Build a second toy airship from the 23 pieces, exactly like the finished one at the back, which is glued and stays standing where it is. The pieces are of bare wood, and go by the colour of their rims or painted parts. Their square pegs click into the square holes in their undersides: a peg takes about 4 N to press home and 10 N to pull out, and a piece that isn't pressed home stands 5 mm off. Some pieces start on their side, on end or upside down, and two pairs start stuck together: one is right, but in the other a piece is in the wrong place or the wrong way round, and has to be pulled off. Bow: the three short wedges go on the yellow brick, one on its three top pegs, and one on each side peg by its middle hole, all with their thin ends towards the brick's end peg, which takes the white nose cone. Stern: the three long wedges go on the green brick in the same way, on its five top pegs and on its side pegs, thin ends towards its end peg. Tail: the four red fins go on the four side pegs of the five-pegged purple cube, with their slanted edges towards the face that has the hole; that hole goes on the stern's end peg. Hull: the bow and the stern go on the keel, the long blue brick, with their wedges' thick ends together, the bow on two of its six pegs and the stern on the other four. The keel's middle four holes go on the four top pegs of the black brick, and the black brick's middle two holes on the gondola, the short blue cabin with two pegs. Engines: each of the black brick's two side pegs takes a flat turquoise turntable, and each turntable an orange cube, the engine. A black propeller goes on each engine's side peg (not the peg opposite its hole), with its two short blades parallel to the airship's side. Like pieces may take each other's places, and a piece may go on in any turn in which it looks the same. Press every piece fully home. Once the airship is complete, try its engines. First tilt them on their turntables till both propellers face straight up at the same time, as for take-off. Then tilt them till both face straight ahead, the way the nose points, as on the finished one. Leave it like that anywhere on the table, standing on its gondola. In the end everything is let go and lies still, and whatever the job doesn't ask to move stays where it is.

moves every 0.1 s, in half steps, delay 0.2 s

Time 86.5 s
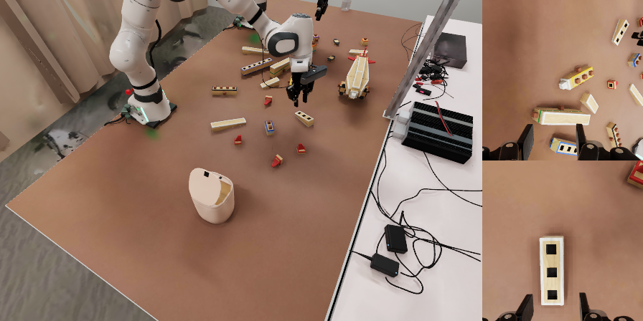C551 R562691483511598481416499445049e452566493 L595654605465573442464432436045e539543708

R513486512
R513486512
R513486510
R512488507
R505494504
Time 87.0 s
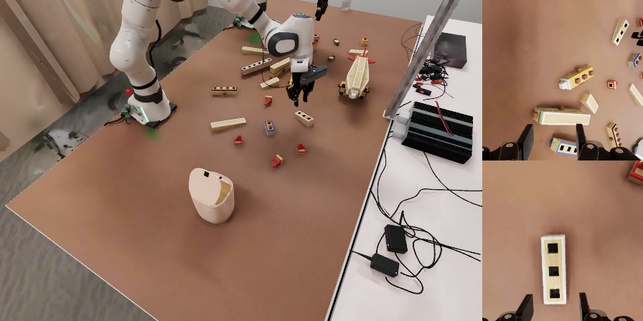C551 R563690483512598482415500447049e452566493 L595654605465573442464432436045e539543708

hold
R497502498
R497502498
hold
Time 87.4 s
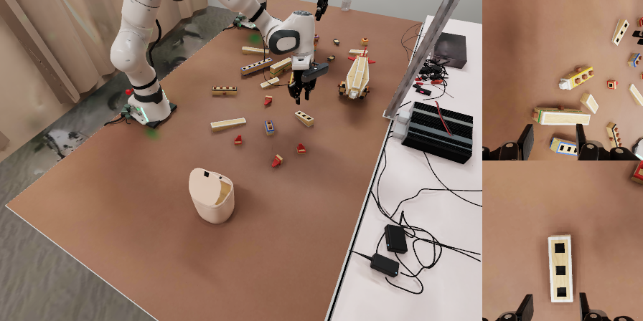C551 R564689484512598482415501448049e452566494 L595654605465573442464432436045e539543708

hold
hold
hold
R508508489
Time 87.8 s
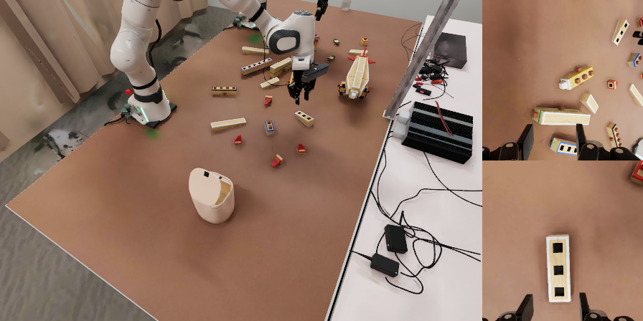C551 R564689484511598482415500447049e452566494 L595654605465573442464432436045e539543708

R514514481
R531530456
R545544434498500499500
R545568434
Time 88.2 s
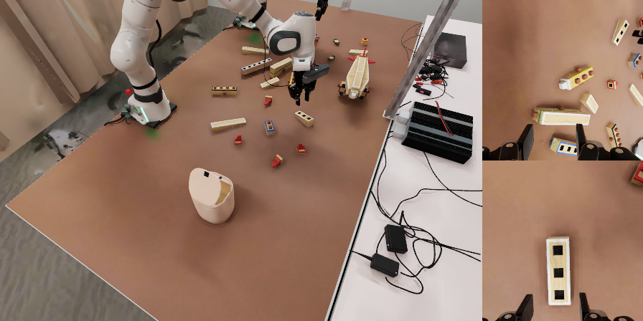C551 R565690483511598482416500447049e453568494 L595654605465573442464432436045e539543708

R542590444
R532584467
R528572483
R522548494
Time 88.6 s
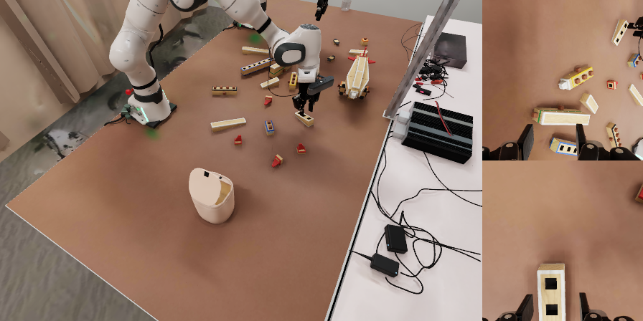C551 R569699474510598481415498447049e459574492 L595654605465573442464432436045e539543708

R518528496
R515510496
R511500496
R511496496
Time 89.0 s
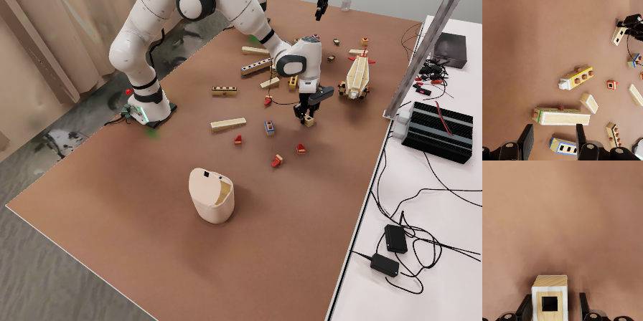C551 R570708472510598481416498446049e463581491 L595654605465573442464432436045e539543708

R508496496
R506498495
R505500496
R504500498
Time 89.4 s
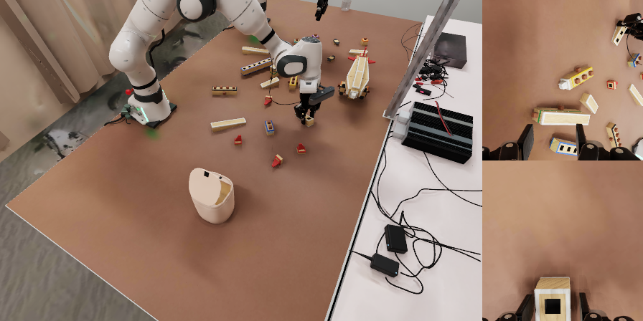C551 R571708472510598481416498446049e463581491 L595654605465573442464432436045e539543708

hold
hold
R498502503
R496502505
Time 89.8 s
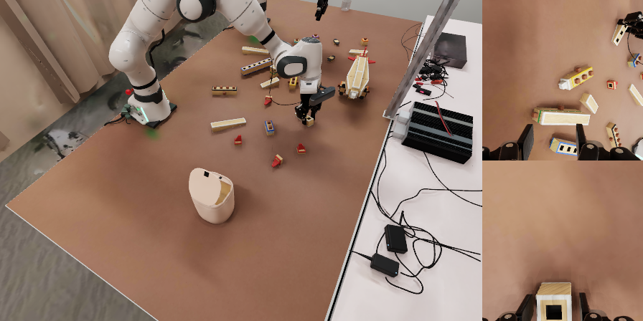C551 R572708471512597481415500447049e463581490 L595654605465573442464432436045e539543708

R496500502
R496500502
R496500499
R496500499
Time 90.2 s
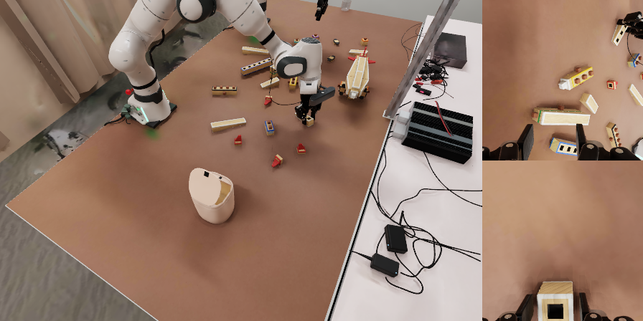C551 R572708472512598482415500447049e463582490 L595654605465573442464432436045e539543708

R496498499
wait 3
R497496500500500500460 L495494494496504499504
R497496500500500500460 L489488484490506497500
R497496500499500502460 L486482479476518492500
R497496500499500502468 L481480478464526488500
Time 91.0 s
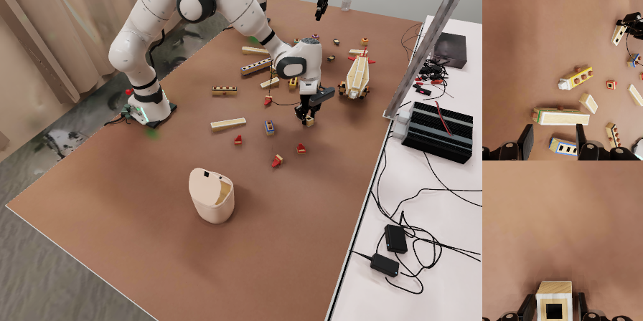C551 R572708472512598482415500447040e463582490 L595653604465573441464431437047e539543708

R497496500499500502468 L478478479452536481500
R497496500499500502468 L478478479442540477500
R497480500 L480478480433540472500
R497464500 L482480477430540470500
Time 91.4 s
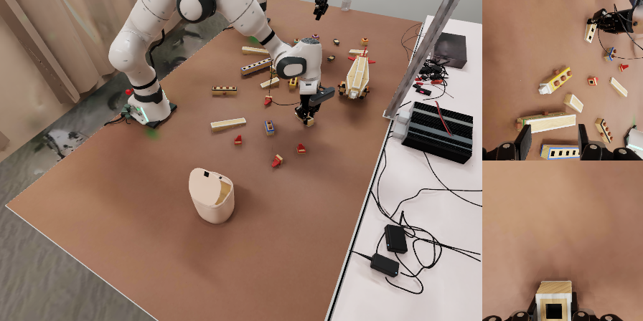C551 R572708472512598482415500447032e463581490 L592649600462563432452424456049e540544708

R485432494 L485484476426536465500
R472406487499498502490 L486486475425534464500
R440378487510484497490 L488488473423528460500
R408362489518472493490 L489488472423524460500
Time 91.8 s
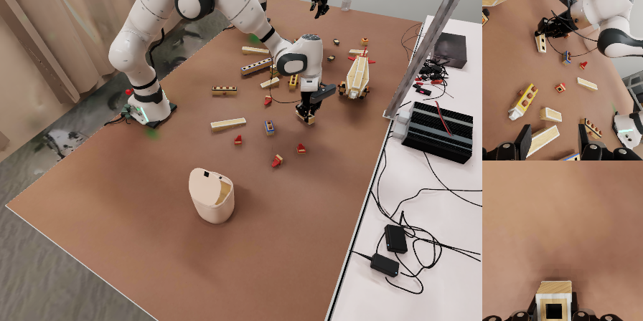C551 R573703472512597482416501446032e461578490 L588644596456542421435424497049e542544707

R398364509527460488490 L487490470421518458500
R401370526533450482490 L487492470421512458500
R416386549534446475490 L483498460435508466500
R432400561530446473490 L477502448449504474500
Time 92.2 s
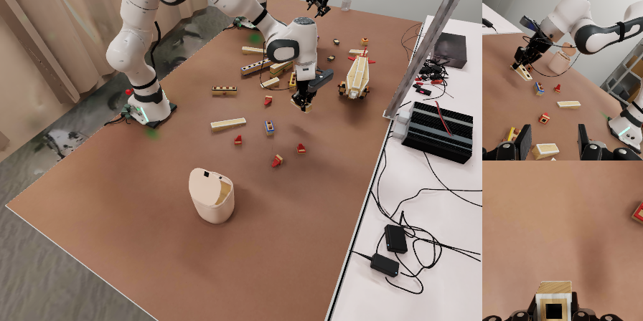C551 R564684471518598493425509434032e449564485 L584640591452517414422446533049e546547702

R450412570528450469490 L476504445471504486500
R461418576527452468490 L478504446484504491500
R473420582525452464490 L488502456492504497500
R481418586524452461490 L494502465
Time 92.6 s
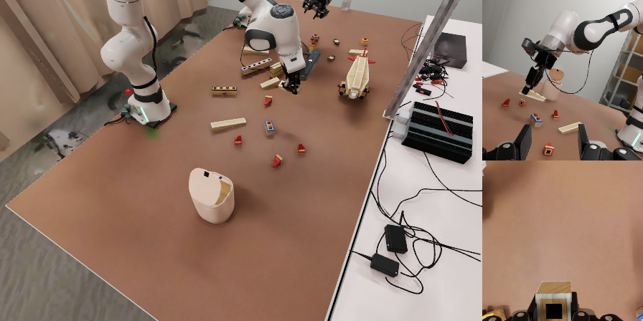C551 R554668481530594518451531419032e432552483 L580640585452502412417466545049e550550696

R488414596524452458490 L499508474
R492410607525452454490 L502512481
R501406618526452449490 L505514484
R507404628526450445490 L506514485
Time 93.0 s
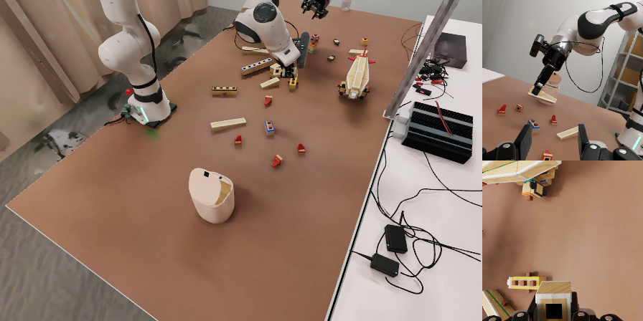C551 R551657496540582540483550415032e423547485 L578638581451500413417468546049e550550694

R515406636527452438490 L506514485
R523408642528454433490 L505514486
R536414645527458428490 L505514486
R545420646529462424490 L504510491
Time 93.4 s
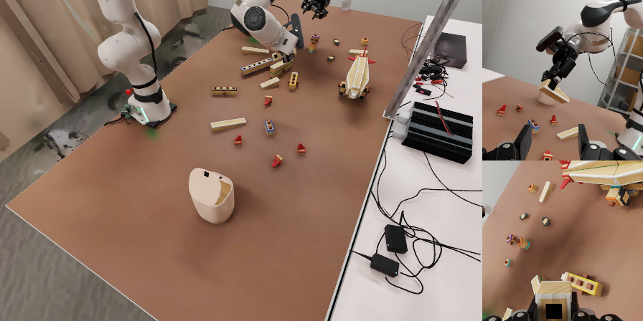C551 R550645517548562562522560423032e419545489 L578639581451500413418468546049e550550694

R561432648529466422490 L504506495
R576444649532470421490 L504500501
R603458650531476426490 L504496505
R623468650533480430490 L502494507
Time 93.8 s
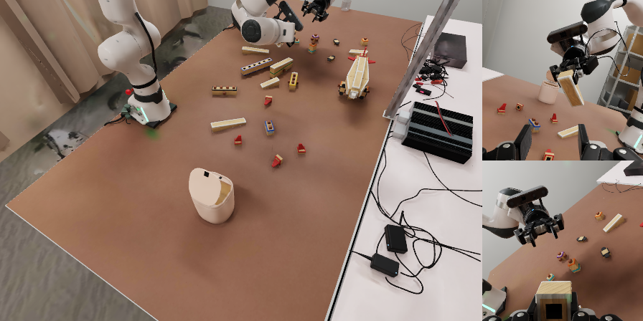C551 R552634540551535579560551438032e421546489 L578641579450500413418468547049e552552692

R637482630530488447490 L499494504
R642496611526496462490 L496494505
R627500578521502478490 L495494504
R609502552514506488490 L495494504
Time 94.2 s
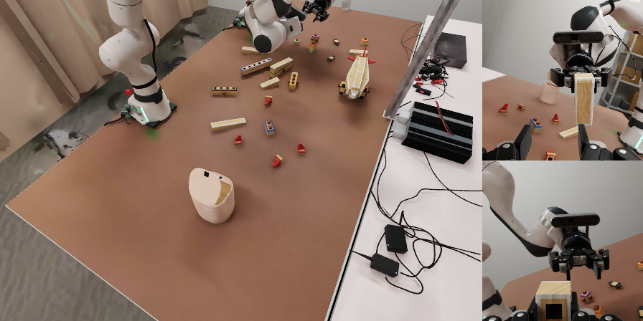C551 R561631563547510588582532453032e436554484 L579641579451500413417468547049e552552692

R586498529509508494490 L495494504
R567492518507508498490 L496494505
R554490508506506499490 L496494505
R546492502506506499490 L496496505
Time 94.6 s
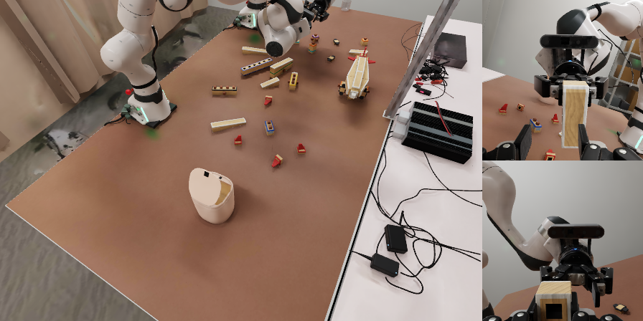C551 R571633573546502589585529455032e448564482 L579641579451500413418468547049e552552692

R542496497504506501490 L496496505
R541500496504506501490 L496500505
R539500494506506502490 L496500505
R538500496506506502490 L496502505
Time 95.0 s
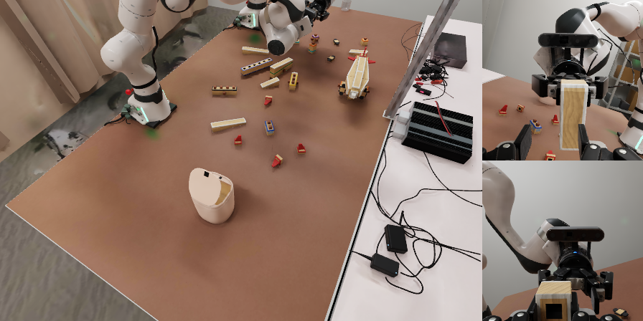C551 R572631574546501589585528455032e449565483 L579640579451500413417469547049e552552692

R534500498506506502490 L496502505
R528498499504504501490 L498500503
R517496500
R508494499
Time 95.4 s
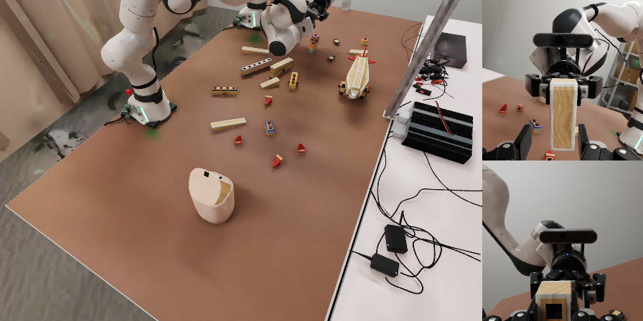C551 R575632573548500588584529454032e451566483 L579640579451500413418468547049e552551692

R501494498
R497496498
R494498498
R493498500
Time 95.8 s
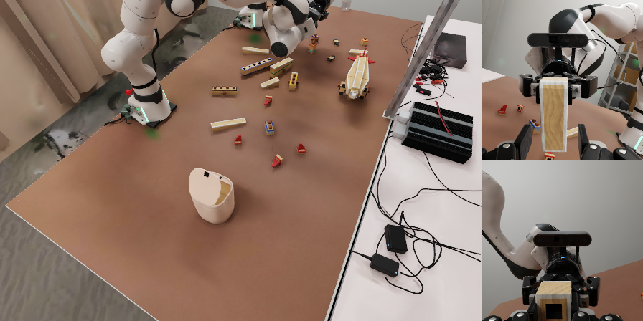C551 R578632573549499587584529454032e452568483 L578640579451500413418468547049e552551692

R493498500
R493498500
R493498500
R493498500
R493498500
R494498498
R493498500 L497500488500498497500
R493500500 L494498475
R494502498 L486498462
R496502499 L481498448
L482500441
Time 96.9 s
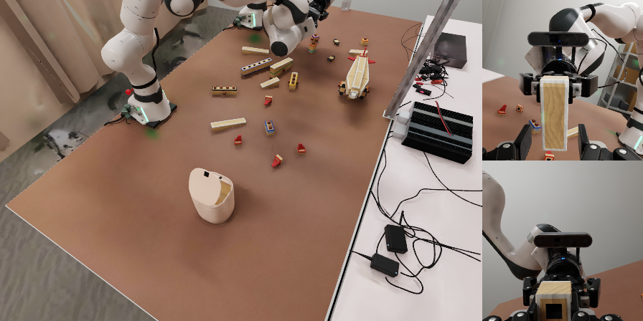C551 R577631573548499587584529454032e452567483 L578640579450500413418468547049e551551692

L484502438
L490502443
L496504449
L503506460
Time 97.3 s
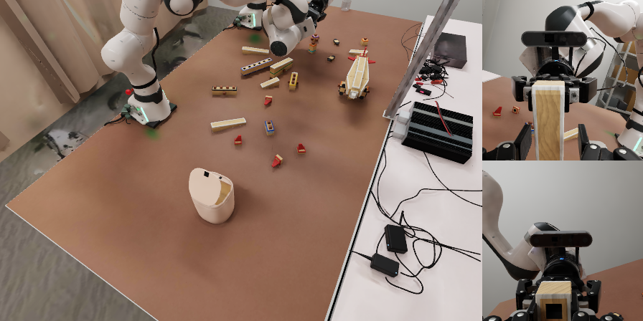C551 R577632573548500588584529454032e452567483 L574639575450500414418469548049e550551692

L506508465
L508508469
L510510470
L510510470
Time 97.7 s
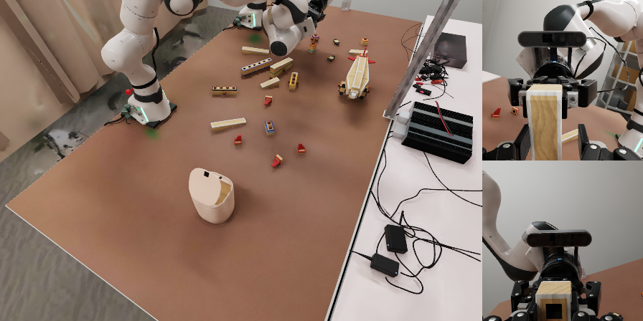C551 R577632573548500588584530454032e452567483 L573639573450500414418469548049e550551691

L510508470
L506510472
L503510480
L504510488
L504506495
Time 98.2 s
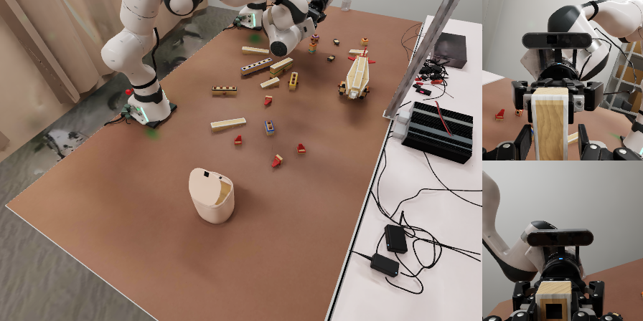C551 R577632573549500587584530454032e452567483 L573639570451500413417469546049e550552690

L504502501
L502498504
L501496506
L501496506
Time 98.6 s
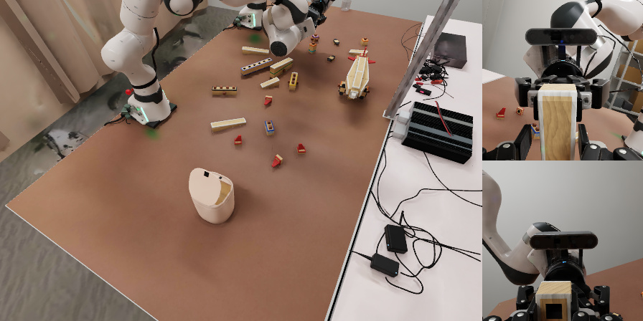C551 R577632573549500587584530454032e452567483 L574640568451501413417469546049e550553688

L501496506
L501496506
L501496506
L501496506
L501496506
L499496504
L499496504
L498496503
L498496503
L495496504
L490494503497500500500
L490496503
L490496503
L492498504
L493498502
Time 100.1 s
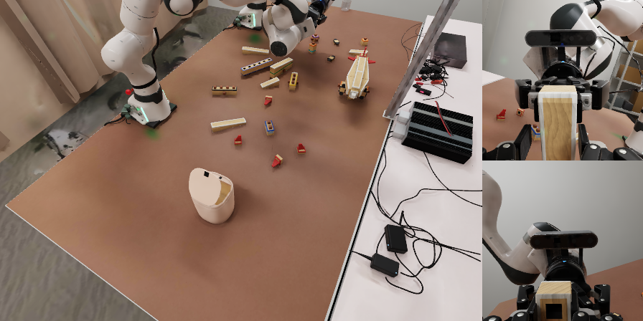C551 R577632573548499587584530454032e452567483 L574640568451500413417470546049e550553689

L493500502
L493500502
L493500502
L494498501
L496498499
hold
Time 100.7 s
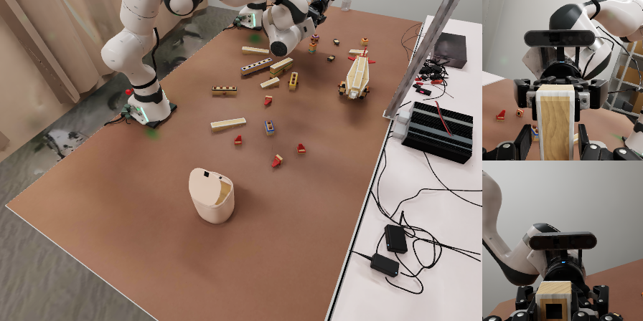C551 R577631573548499587584530454032e452567483 L573640569452499412417470546049e550552689

hold
hold
hold
hold
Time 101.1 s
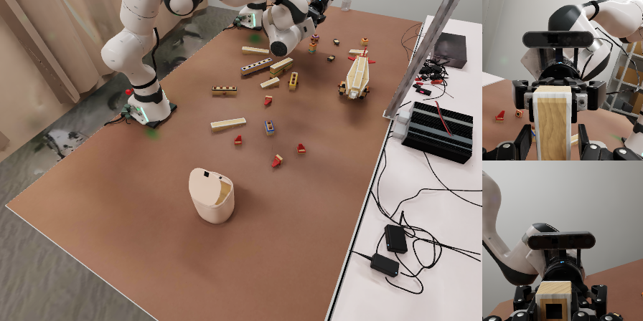C551 R577631573548499588584530454032e452567483 L573639569452499413417470546049e550552689

hold
L500502500500500500460
L500502500500500500460
L500502500500500500460
L500502500500500500468
L500502500500500500468
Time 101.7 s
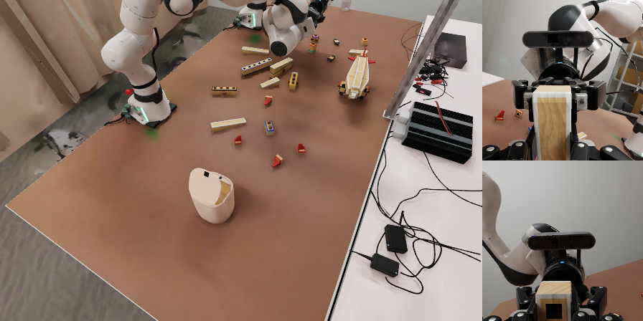C551 R577631573548499588584530454032e452567483 L573639569452499412417470546032e550552689

L500502500500500500468
hold
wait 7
R500500500500500500514
R501500498500500500512
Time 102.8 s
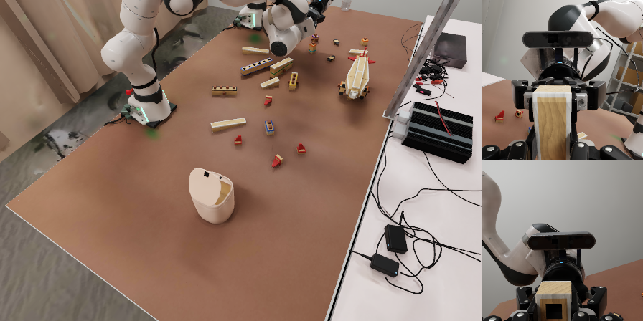C551 R577631573548499588584530454032e452567483 L573639569452499412417470546032e550552689

R501500498500500500512
R500500500500500500506
hold
L502498497
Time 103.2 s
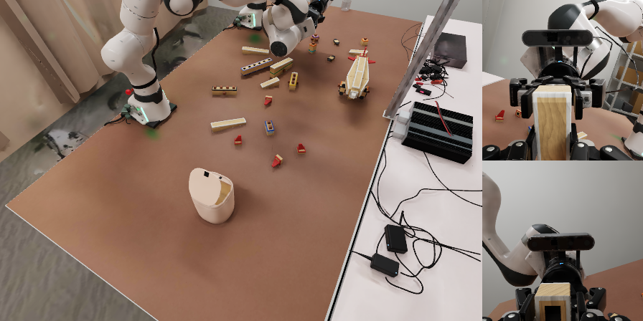C551 R577631573549499587584530454044e452567483 L573640569452499412417470546032e550552689

L502498497
L502498497
L502498497
L502498497
L502498497
L502498497
L502498497
R492502487 L502498497
R486502472
R467504438499500502500
R447504408
R424504381472500514500
R409506362445500526500
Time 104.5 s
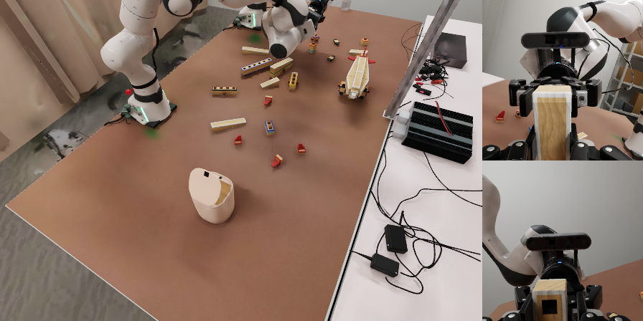C551 R576632569549498587583531454044e450566482 L573639569452499412416470546032e550552689

R403498362424498538500 L499518492504502498490
R403490370412502544500 L499530484507502498490
R407486380410504543500 L498556469525502486490
R411488386413506540500 L499578454542500477490
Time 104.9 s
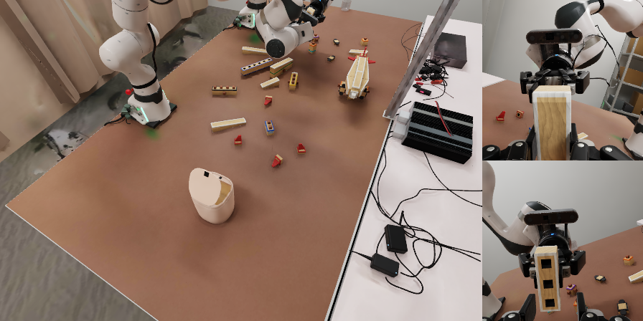C551 R568635550545523586581531450044e439557481 L573640569452499412416470546032e550552689

R418498386418506539500 L495588444562502464490
R425504384422506537500 L493586440574504458490
R428506379422506537500 L498580439580504453490
R427504378424504538500 L504576441582502451490
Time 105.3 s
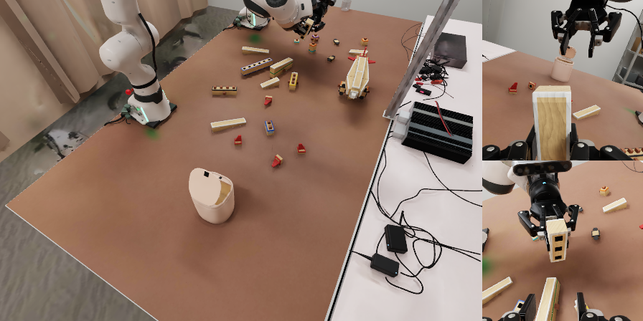C551 R556633533534567566575523438044e423547489 L573652563454523414413471539032e548553686

R428496376422504541500 L512574444578502453490
R430486373419502542500 L519578444572500454490
R438480376429502534500 L525584446569500454490
R443480380441502528500 L531588448569500454490
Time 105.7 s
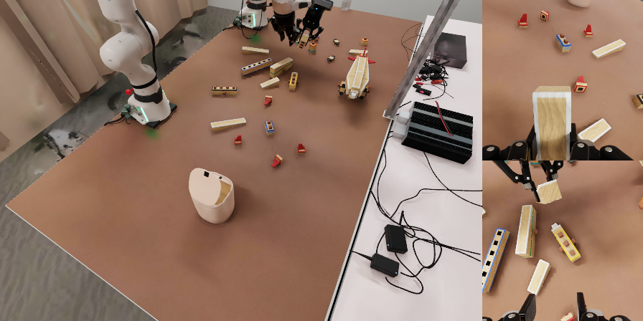C551 R544637515516593532571511430044e417545492 L570662555462566436408477530032e541554680

R457482400461504518500 L534590448572500451490
R466484419474504511500 L534590448576500449490
R481484448485502504500 L532594454570502453490
R488482469489502502500 L535598456566502455490
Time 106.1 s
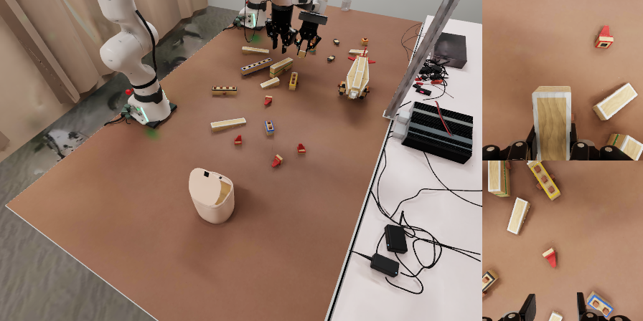C551 R535636499502600505570503428044e417545492 L569675549478592467404486525032e536563667

R492482481490500500500 L540590467544502465490
R492482487493500500500 L544576475526500475490
R492482487493500500500 L542552487512500484490
R494482488493500500500 L541526498507498488490
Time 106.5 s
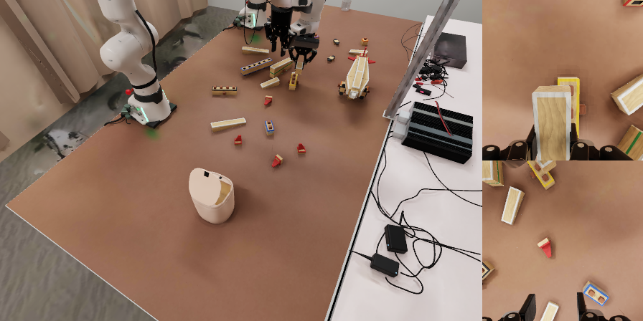C551 R534637495500600503569502428044e417545492 L568689544494600496403495524032e532579653

R494482491493500500500 L536500505506498489490
R496488495 L532488504504498491490
R498494499 L529486504504500491490
L528488506504500491490
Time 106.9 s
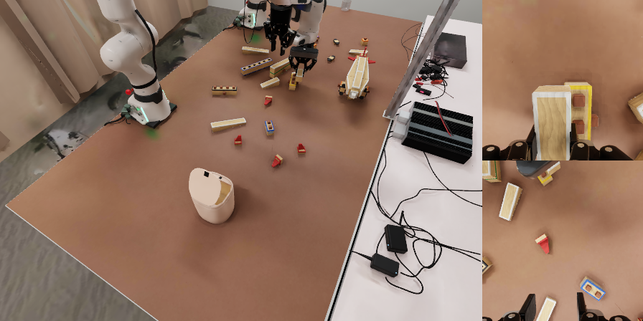C551 R533635494500600500569500428044e416544492 L570695543496600498403497524032e532586649

R501504498 L528490509506500492490
R501504498 L527492510506500492490
R503504500 L522494507505498494490
R502504501 L515496504
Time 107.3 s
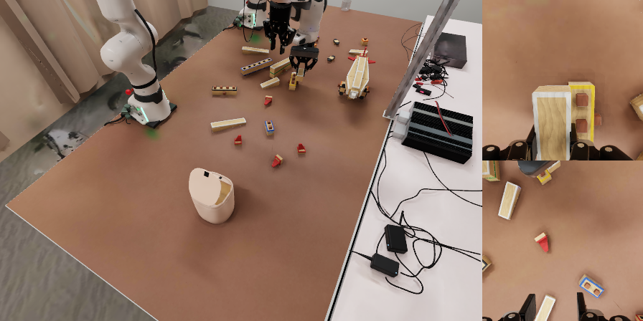C551 R533634494500600499569499428044e415544493 L571695543498600499403498524032e532586649

R503504502 L507500500
R503504502 L503502500
R503504502 L501504498
R503504502
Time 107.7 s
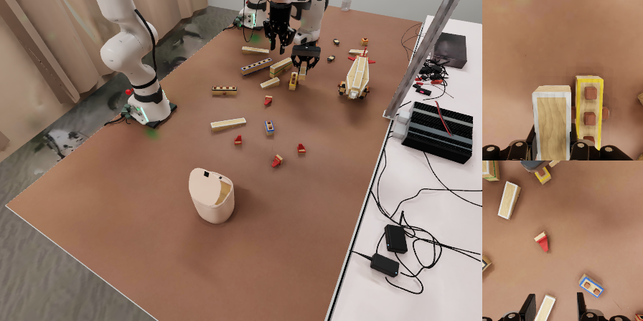C551 R533634494500600499569499428044e415544493 L574693544500600500403500523032e532586649

R503504502
R502504501
hold
hold
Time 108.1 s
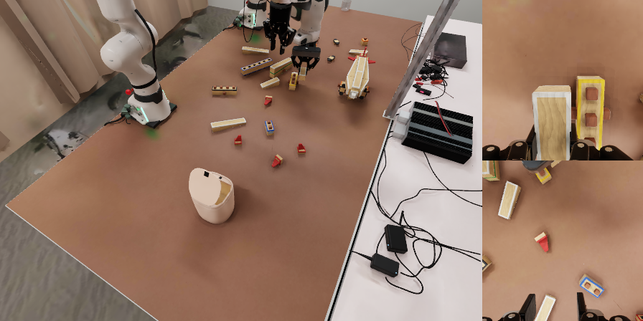C551 R533634494500600499569499428044e415544493 L574694543500600500403500523032e532586648

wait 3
L488498503
L476498505
L453496510497502500490
L431492516
L433502520
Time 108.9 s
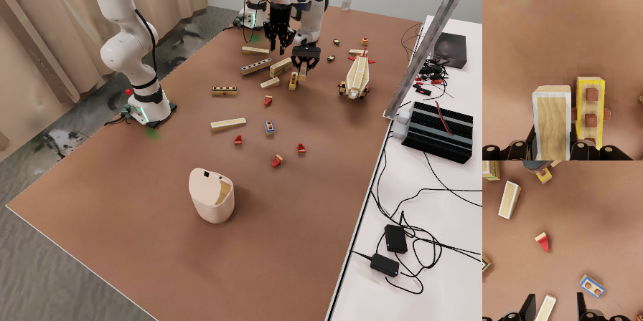C551 R533634494500600499569500428044e416544493 L573694543500600500403500523032e532586648

L444510521
L466512522
L482512521
L490506517
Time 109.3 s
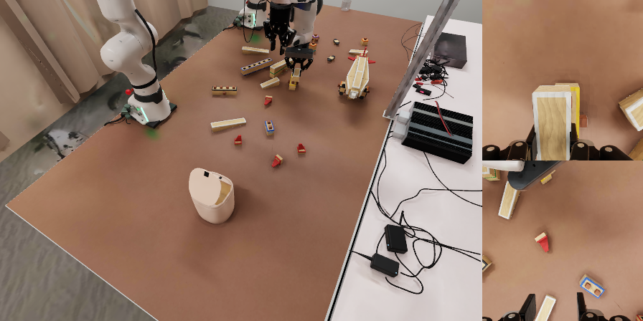C551 R533634494500600499569499428044e416544493 L566695543500600501403500524032e529585649

L491500516
L489496512
L489494512
L489494512
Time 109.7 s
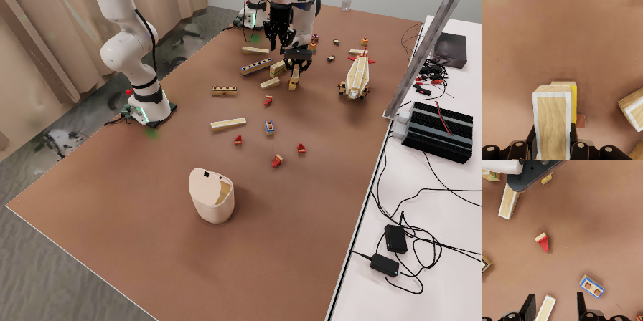C551 R533634494500600499569499428044e416544493 L565697544501600501403500524032e528585649

L489494512
L488496516
L490502520
L496506519
L499508514
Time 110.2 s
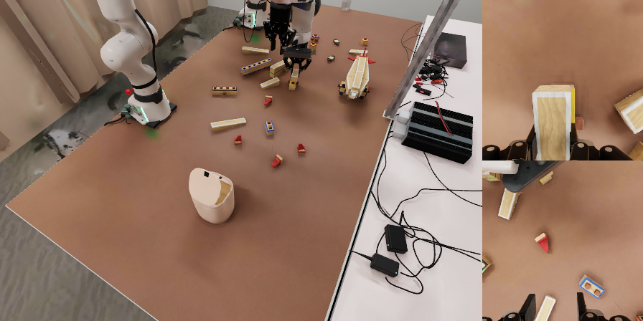C551 R533634494500600499569499428044e416544493 L564696543501600498403501524032e528583650

L501508506
L502506501
L501502496
L502500494
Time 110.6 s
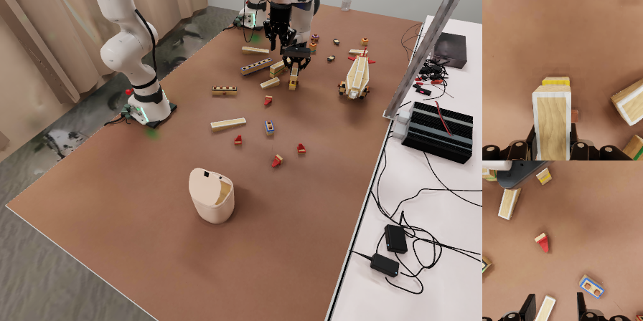C551 R533634494500600499569499428044e416544493 L564696546500600499403500523032e528582651

L502500494
L504500495
L504500495
L504500495
L504500495
L504500495
L504500495
L504504495
L502508497
L502512497
L502514497
L502514497
L502514497
L502514497
L502514497
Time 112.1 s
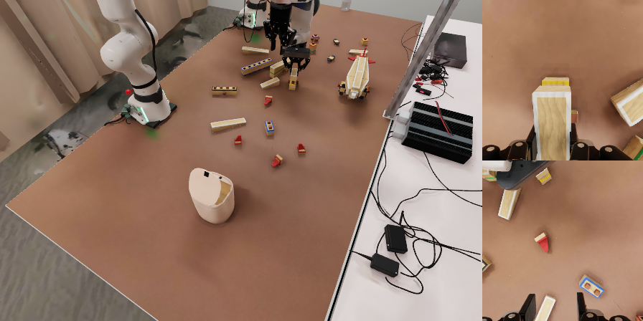C551 R533634494500600499569499428044e416544493 L564697546500600499403500524032e528582650

L502514497
L502514497
L502512497
L501512496
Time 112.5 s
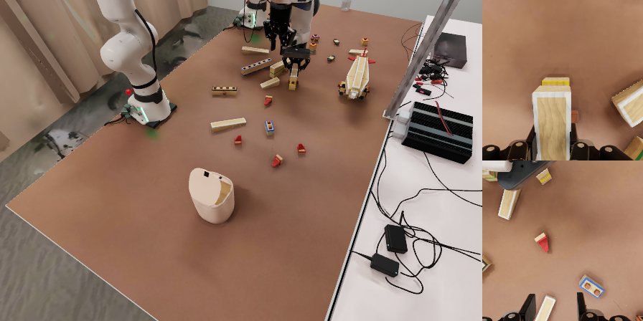C551 R533634494500600499569499428044e416544493 L564697546500600499403500524032e528582650

L501510496
L501508496
L501504496
L500502497
